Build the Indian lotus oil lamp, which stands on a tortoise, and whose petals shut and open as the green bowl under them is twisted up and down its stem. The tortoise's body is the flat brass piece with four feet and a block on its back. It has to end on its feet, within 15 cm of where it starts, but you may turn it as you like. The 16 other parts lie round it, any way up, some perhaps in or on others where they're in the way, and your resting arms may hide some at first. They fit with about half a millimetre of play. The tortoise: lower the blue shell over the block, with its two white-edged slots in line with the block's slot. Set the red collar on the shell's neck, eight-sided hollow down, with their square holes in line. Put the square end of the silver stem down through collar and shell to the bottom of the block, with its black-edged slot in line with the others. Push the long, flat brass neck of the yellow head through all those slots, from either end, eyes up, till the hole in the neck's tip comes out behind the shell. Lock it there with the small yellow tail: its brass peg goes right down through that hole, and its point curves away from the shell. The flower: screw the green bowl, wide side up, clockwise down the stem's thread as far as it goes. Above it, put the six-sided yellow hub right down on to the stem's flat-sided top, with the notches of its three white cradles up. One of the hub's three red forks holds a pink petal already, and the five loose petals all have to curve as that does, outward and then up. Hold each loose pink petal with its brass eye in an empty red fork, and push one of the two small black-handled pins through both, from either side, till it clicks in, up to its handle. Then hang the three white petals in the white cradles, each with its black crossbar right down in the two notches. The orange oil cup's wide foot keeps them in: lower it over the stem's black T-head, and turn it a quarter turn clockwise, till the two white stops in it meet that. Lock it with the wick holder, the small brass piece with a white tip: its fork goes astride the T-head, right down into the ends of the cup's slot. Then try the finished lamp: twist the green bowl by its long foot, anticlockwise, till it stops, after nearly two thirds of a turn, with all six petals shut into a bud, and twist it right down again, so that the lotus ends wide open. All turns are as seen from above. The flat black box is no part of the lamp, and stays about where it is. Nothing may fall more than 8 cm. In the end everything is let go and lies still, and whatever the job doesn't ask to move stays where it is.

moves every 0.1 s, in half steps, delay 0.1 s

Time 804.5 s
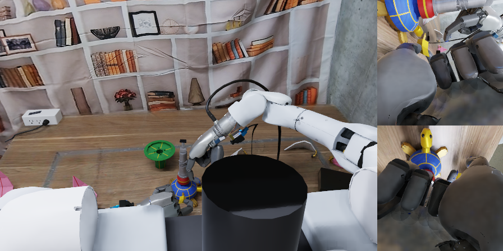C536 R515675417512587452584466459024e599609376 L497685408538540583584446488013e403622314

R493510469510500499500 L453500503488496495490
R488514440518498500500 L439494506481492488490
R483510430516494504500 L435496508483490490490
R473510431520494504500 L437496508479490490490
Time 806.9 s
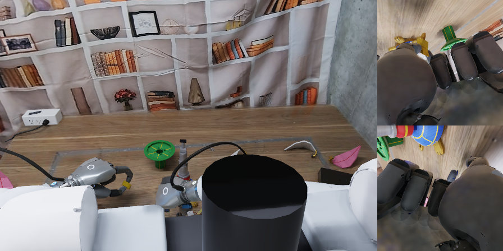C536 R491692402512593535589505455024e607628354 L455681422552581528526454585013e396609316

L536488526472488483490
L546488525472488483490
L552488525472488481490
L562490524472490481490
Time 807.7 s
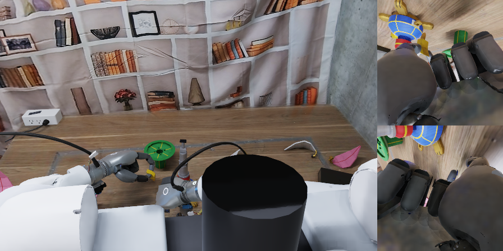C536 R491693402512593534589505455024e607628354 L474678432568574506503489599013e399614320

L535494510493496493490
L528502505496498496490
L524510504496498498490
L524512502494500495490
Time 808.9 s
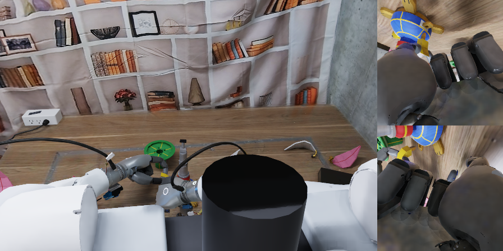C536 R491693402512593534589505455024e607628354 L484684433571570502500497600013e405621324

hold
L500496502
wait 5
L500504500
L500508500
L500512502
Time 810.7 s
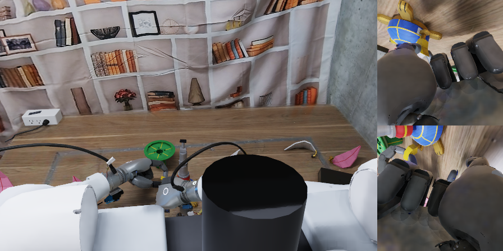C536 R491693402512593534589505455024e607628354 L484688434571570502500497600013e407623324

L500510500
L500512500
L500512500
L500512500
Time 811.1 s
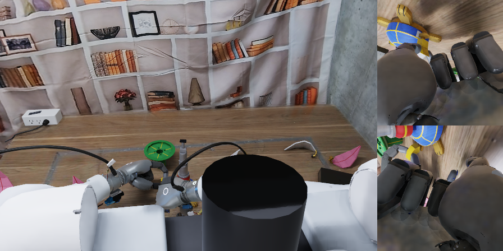C536 R491693402512593534589505455024e607628354 L484690434572570503500497600013e408624325

L500514500
L500510500
L500504500
hold
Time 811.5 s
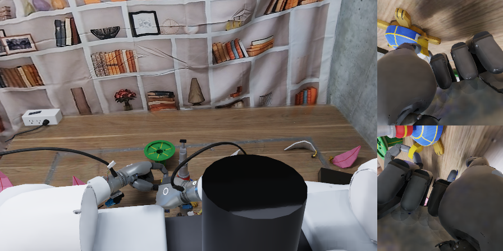C536 R491693402512593534589505455024e607628354 L484692434572570503500497600013e408625325

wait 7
L500502498500498500519
L500502498500498500519
L500502498500500500514
hold
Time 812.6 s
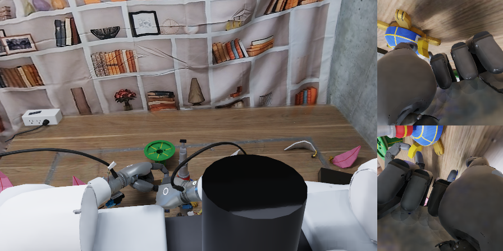C536 R491693402512593534589505455024e607628354 L484692434572570503499497600025e408625325

hold
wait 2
L488490503
L478480504
L470472503
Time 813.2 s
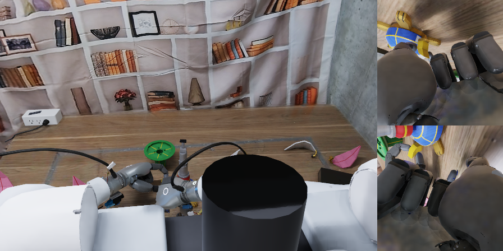C536 R491693402512593534589505455024e607628354 L483692433571570503499497600026e408624325

L470466503
L466460499
L460456496
L474472497
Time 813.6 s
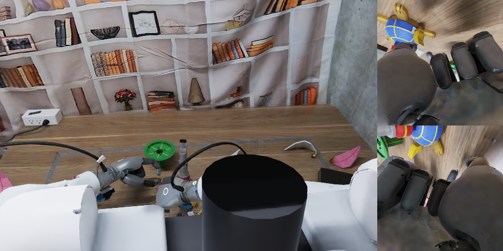C536 R491693402512593534589505455024e607628354 L476685434572570503499497600026e404620323

L492490499
L504498498
hold
hold
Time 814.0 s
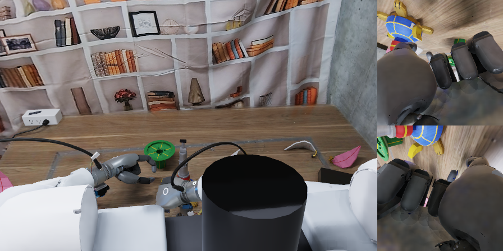C536 R491693402512593534589505455024e607628354 L474683433571570503499496600026e402618322

hold
L495480512489492493500
L487460525478482484500
L481454532476480483500
L481462532476480483500
L483468532478480484500
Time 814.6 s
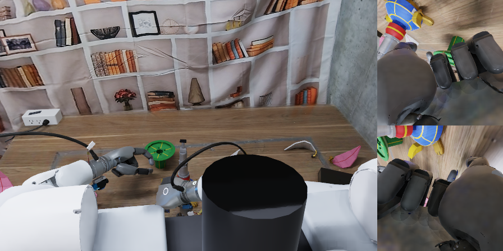C536 R491693402512593534589505455024e607628354 L472677438579562501488514598026e401616322

L483470532478480484500
L483476532476480483500
L482478534476480483500
L482482534476478483500
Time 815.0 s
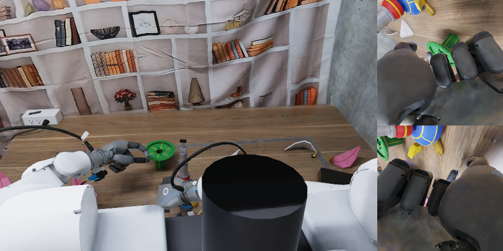C536 R491693402512593534589505455024e607628354 L468672443586551503476534591026e400615323

L485484533478480484500
L485488533478480484500
L482490534476480481500
L480494536476478481500
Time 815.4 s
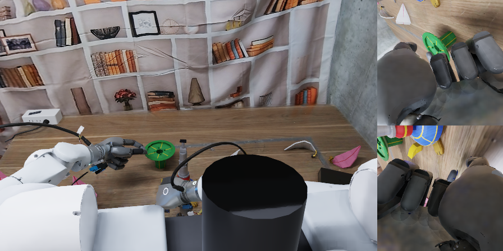C536 R491693402512593534589505455024e607628354 L465671449591541507470553579026e401615326

L478498536476478483500
L480502536476478483500
L478504538476478483500
L478506538476478481500
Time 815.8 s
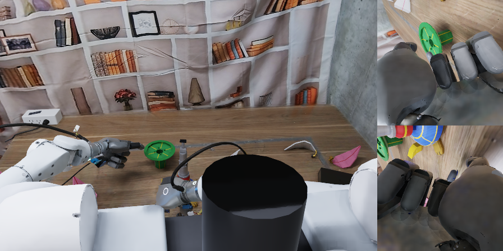C536 R491693402512593534589505455024e607628354 L462672455594531515467571562026e404616331

L478508538476478481500
L478514536476478483500
L478518536476478483500
L478522536476478483500
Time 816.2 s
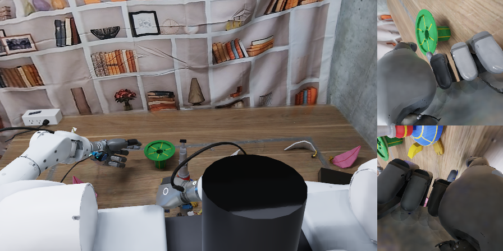C536 R491693402512593534589505455024e607628354 L459675461595522524470585542026e408617337

L478522534478480484500
L485512527487486489500
L488512519491490493500
L489514513491492493500
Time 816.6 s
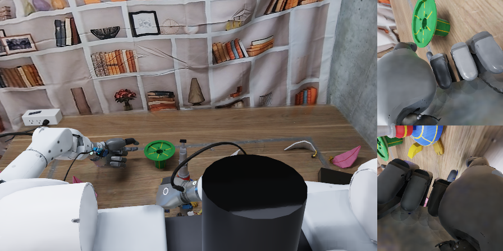C536 R491693402512593534589505455024e607628354 L456680466593516532474593527026e413617344

L489516511492492495500
L493514509494494495500
L495514508492496495500
L493512507492496495500
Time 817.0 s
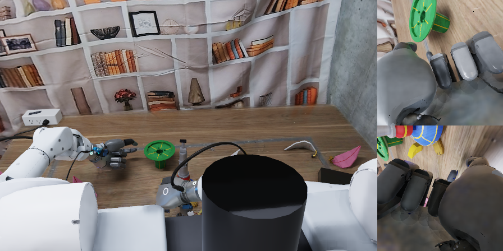C536 R491693402512593534589505455024e607628354 L455683468592515536477595521026e416617347

L493510507494494497500
L495510506496496498500
L498506504
L498502504
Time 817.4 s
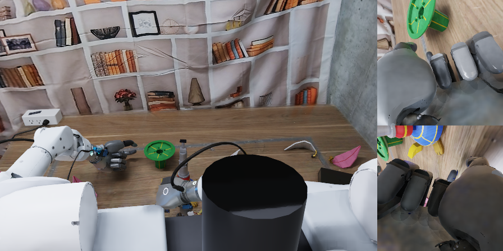C536 R491693402512593534589505455024e607628354 L454685469592513538479596517026e417617349

hold
hold
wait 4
L519504510
L540508520
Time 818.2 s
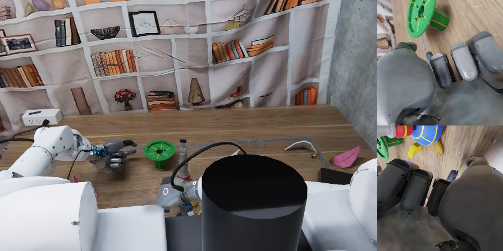C536 R491693402512593534589505455024e607628354 L454685469592514538479596517026e418617350

L550506521
L542504518
L527502513
L519502510
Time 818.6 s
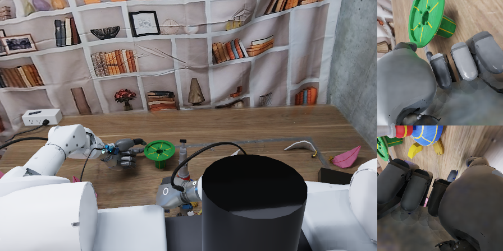C536 R491693402512593534589505455024e607628354 L463686473592513538479596517026e423617354

L513502507
L513504507
L517502508
L519500508
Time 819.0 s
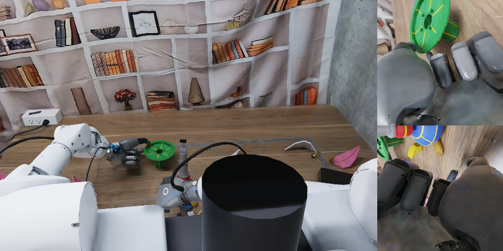C536 R491693402512593534589505455024e607628354 L466687474592513538479596517026e425617355

L512500505500500500472
L502500502500500500472
L498502500500500500495
L500498500500500500495
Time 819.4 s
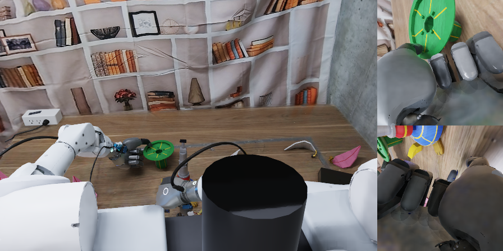C536 R491693402512593534589505455024e607628354 L468687475592514538479596517008e427617356

L500498502500500500495
L496492502
L494486501
L494478501
L496468504
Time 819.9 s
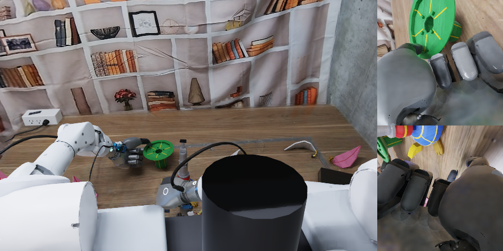C536 R491693402512593534589505455024e607628354 L468686475592514537479596516008e426617356

L502462502
L504458502
L502474500
L500490500
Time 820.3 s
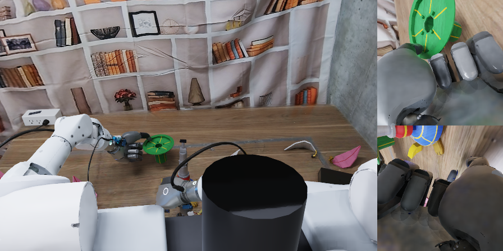C536 R491693402512593534589505455024e607628354 L468679475592514537479596517008e424616355

hold
hold
hold
hold
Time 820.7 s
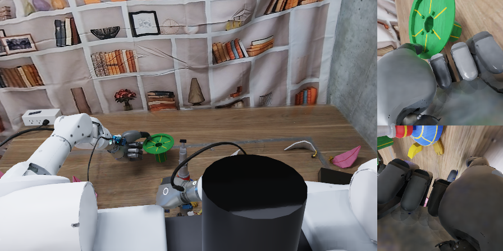C536 R491693402512593534589505455024e607628354 L468679475592514537479596517008e423616355

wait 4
L511456491504508500495
L522412482508518501495
L528392477512526499495
L533396473512528499495
L531406469510528503495
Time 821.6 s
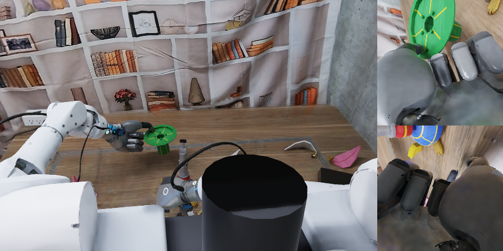C536 R491693402512593534589505455024e607628354 L472663471596511526483596524008e418612354

L533406467510530505495
L536402465510532505495
L540402466508532505495
L542406462505532507495
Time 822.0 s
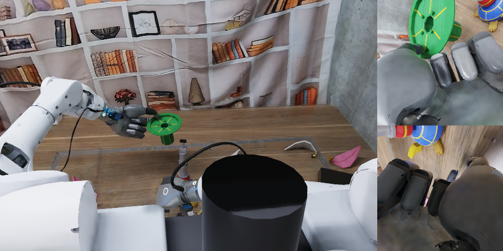C536 R491693402512593534589505455024e607628354 L479647464599511508487594532008e414605355

L544408460505534509495
L551414457503534510495
L557418453501534512495
L553438457497530510495
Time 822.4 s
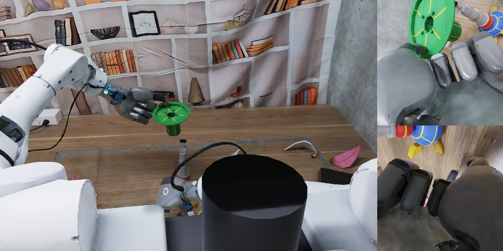C536 R491693402512593534589505455024e607628354 L488629455598516485491593536008e412594360

L544458466497524508495e511436527
L529478475497518508495e510446519
L516488482499512508495
L513500487499510508495
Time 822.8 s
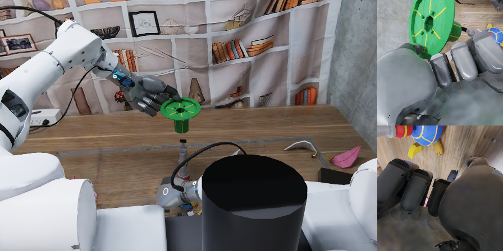C536 R491693402512593534589505455024e607628354 L497620447592520466493593535008e415582365

L515510487497508506495
L513512487498506504495
L507510493
L502512496
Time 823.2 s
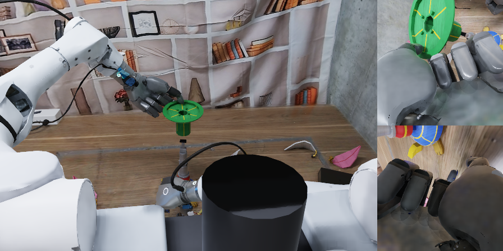C536 R491693402512593534589505455024e607628354 L499621444590522462491593535008e416580366

L502516500e500488502
L500518500e500488502
L494520503
L494512503
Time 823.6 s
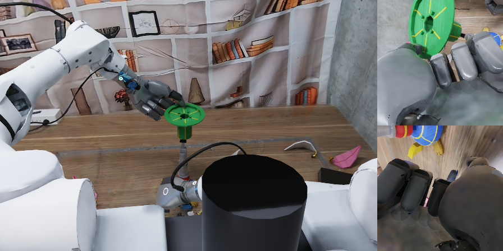C536 R491693402512593534589505455024e607628354 L500623444589523461492593535008e416579366

L498506500
L498504500
L498504502
hold
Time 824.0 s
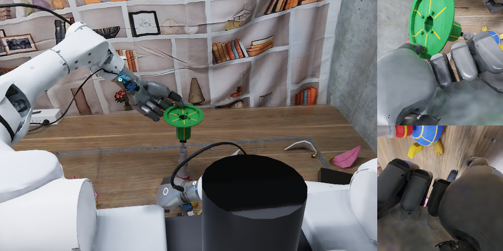C536 R491693402512593534589505455024e607628354 L499624444589523461491593535008e416579366

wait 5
L498500502
L498506502
L498512500
L500514498
L498514498
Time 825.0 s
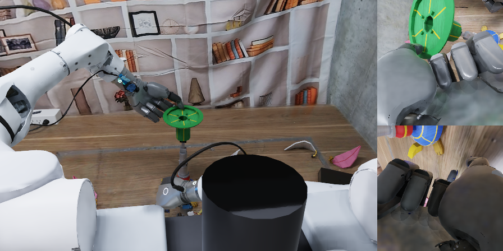C536 R491693402512593534589505455024e607628354 L499625444589523461491593535008e416579366

L498510500
L498510500
L498510500
L498510500e494494495
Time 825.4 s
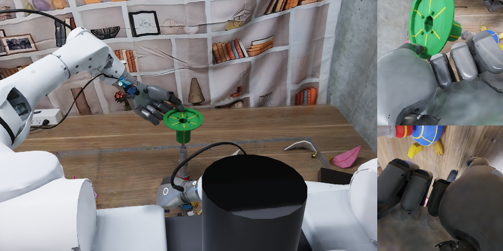C536 R491693402512593534589505455024e607628354 L499627444589523461491593535008e415580366

L498512500e494494495
L496514502
L496510502
L498512502
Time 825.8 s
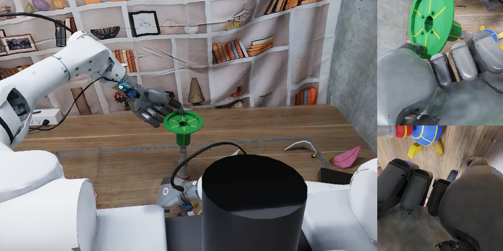C536 R491693402512593534589505455024e607628354 L499629444589523461491593535008e415580366

L498514502
L498514500
L498514500
L498516500
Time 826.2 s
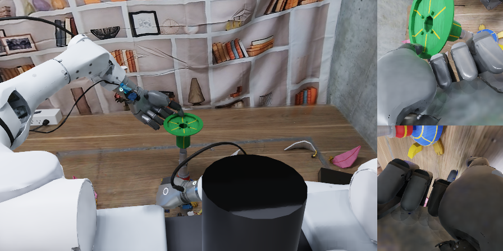C536 R491693402512593534589505455024e607628354 L499632444589523461491593535008e415581366

L498516500
L498516500
L498516502
L498514502
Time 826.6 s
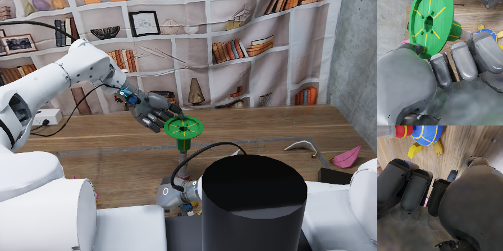C536 R491693402512593534589505455024e607628354 L499634444589523461491593535008e415582365

L500514500
L502516500
L502514498
L502514500
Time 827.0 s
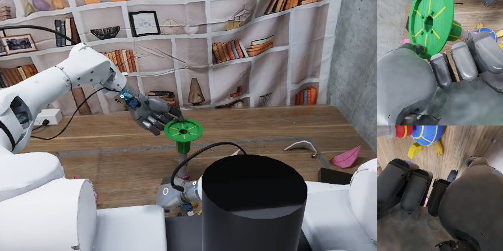C536 R491693402512593534589505455024e607628354 L499637444589523461491593535008e415584365

L500516500
L500514500
L500516500
L500516502
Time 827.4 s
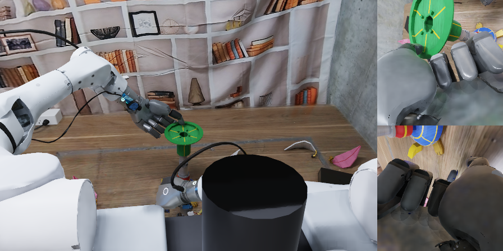C536 R491693402512593534589505455024e607628354 L500640444589523461491593535007e416585365

L500516500
L498516500
L498516500
L498516500
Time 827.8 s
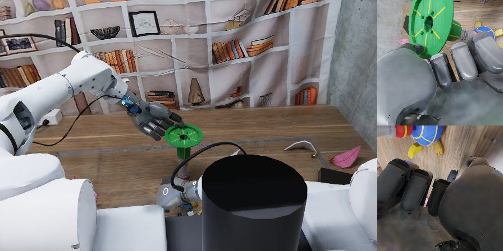C536 R491693402512593534589505455024e607628354 L499642444589523461491593535007e416586365

L498516500
L498516502
L498512500
L500506500
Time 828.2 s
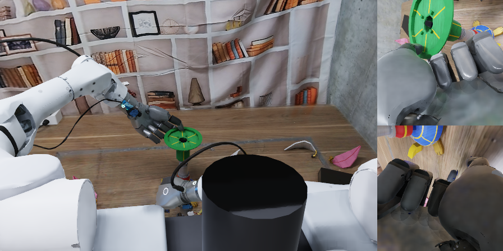C536 R491693402512593534589505455024e607628354 L499645444589523461491593535007e416587365

hold
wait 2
L498502500502500498496
L498504500
L498508498
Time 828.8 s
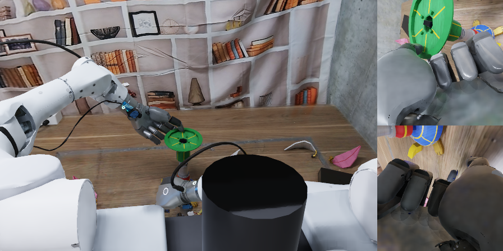C536 R491693402512593534589505455024e607628354 L499646444589523461492593535007e416588365

L502508500
L500510500
L500512500
L498516500
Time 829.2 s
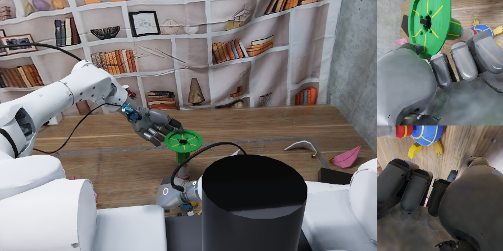C536 R491693402512593534589505455024e607628354 L499647444590522461492593536007e416589364

L498520500
L500500500
L500500500500500500496
hold
